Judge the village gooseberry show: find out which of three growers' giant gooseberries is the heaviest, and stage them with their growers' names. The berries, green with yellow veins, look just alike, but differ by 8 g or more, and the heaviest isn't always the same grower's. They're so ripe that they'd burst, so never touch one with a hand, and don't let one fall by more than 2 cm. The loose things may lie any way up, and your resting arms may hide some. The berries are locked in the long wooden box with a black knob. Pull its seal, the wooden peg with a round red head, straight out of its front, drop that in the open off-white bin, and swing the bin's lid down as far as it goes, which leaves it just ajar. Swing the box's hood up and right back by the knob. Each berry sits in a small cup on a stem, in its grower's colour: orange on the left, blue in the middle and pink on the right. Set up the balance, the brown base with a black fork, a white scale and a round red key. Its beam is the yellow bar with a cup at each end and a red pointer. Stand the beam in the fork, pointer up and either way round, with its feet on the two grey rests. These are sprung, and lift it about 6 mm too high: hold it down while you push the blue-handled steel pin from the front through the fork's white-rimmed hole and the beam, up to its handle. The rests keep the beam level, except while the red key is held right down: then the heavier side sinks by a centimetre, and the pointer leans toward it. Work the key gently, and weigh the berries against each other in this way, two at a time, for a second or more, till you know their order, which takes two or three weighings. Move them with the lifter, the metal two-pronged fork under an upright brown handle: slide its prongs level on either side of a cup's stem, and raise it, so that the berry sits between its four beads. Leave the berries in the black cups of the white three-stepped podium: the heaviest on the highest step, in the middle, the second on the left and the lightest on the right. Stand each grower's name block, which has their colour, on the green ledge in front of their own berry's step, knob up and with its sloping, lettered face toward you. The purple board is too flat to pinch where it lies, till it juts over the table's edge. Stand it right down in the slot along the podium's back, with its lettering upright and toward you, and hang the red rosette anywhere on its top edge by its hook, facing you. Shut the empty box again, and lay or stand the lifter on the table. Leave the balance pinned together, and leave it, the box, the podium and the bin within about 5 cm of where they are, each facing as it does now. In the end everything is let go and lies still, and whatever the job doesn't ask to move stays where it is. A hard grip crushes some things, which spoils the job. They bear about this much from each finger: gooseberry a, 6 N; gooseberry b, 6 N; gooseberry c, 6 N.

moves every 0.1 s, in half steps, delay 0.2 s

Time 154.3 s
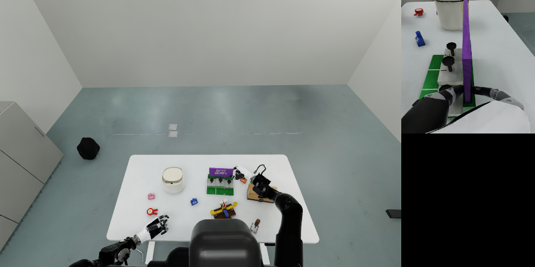C546 R539771414413548510511499599006e586696330 L448755342579447531516567573018e384705274

hold
R500502500499500502518
R500502500499500502518
R498502499500500500511
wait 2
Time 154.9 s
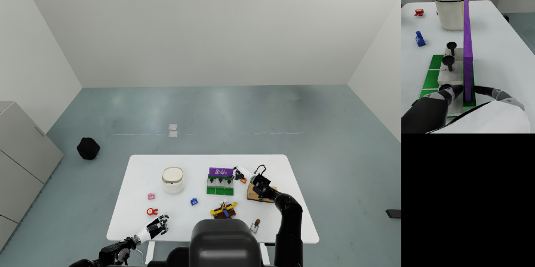C546 R539771414413548510511500599016e586697330 L448755342579447531516567573018e384705274

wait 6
R502484501
R502470501
R505460503
R504462500
